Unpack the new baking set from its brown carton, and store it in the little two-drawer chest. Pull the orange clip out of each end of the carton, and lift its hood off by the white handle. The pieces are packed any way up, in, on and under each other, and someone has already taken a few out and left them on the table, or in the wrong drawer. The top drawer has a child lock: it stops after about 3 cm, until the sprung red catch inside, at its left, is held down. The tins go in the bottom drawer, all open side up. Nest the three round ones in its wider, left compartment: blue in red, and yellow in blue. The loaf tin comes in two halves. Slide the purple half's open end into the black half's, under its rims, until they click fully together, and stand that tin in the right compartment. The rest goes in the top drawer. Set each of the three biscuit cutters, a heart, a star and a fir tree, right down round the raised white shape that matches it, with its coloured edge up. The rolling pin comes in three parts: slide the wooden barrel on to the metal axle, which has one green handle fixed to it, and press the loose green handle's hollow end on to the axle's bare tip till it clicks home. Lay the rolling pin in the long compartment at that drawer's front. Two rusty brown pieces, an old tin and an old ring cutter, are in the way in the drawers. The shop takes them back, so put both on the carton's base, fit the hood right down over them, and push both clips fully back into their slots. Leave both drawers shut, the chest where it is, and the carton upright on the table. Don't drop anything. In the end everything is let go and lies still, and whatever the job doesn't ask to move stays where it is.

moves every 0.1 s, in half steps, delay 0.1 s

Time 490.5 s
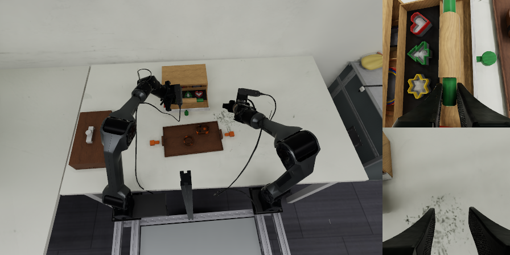C560 R552709398511573567598502481039 L481714409545586524504525403017

R507498510
R506498507
R505498504
hold
hold
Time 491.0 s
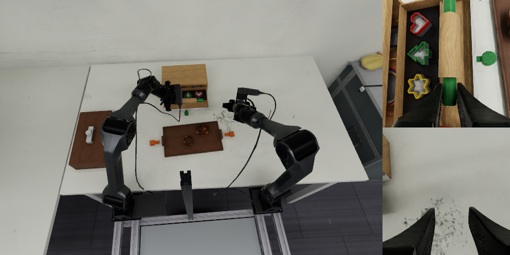C560 R553708400513572568598500482039 L481714409545586524504525403017

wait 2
L500512500502498501490
L498522499
L497524501
L500512504503496499490
L503508508
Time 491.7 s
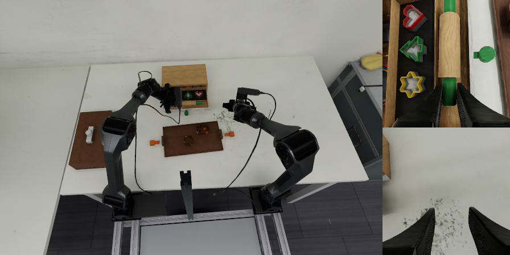C560 R553708400513572568598500482039 L480718408544587524504525403017

L504510506
L504514506
L505520504
L504520506
L504514506
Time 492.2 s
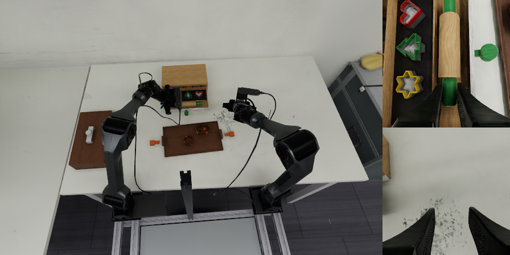C560 R553708400513572568598500481039 L480720408544587524505525403017

L504506506
L504502506
L504500506
L503502503
hold
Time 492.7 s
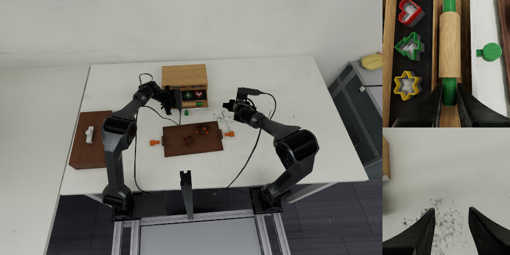C560 R553708400513572568598500481039 L480722409544586525505525403017

hold
hold
hold
hold
R466502497500496500500 L500500500500500500514
R433506493500492500500 L500500500500500500512
